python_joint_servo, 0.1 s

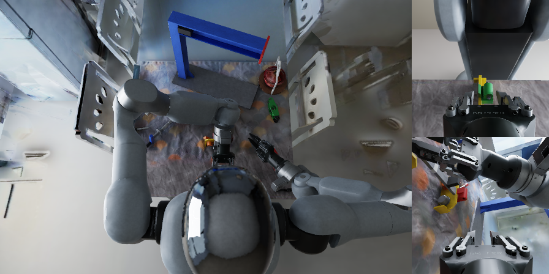R joints -22 11 -82 123 -25 -14 35, 347 -143 133, 74 61 -27, 34 0 94, 28. L joints -16 -80 92 -85 -33 -28 71, 189 -31 71, -71 -1 -71, -1 100 0, 45. Camera -8 28 1217, 31 1 -95, 2 -100 -1
right.servo_j([-0.378, 0.189, -1.429, 2.140, -0.442, -0.245, 0.608])
right.gripper.move(0.028)
left.servo_j([-0.281, -1.388, 1.604, -1.490, -0.573, -0.490, 1.236])
left.gripper.move(0.045)

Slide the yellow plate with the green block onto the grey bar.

right.gripper.move(0.029)
left.servo_j([-0.270, -1.382, 1.598, -1.500, -0.559, -0.480, 1.235])
left.gripper.move(0.000)
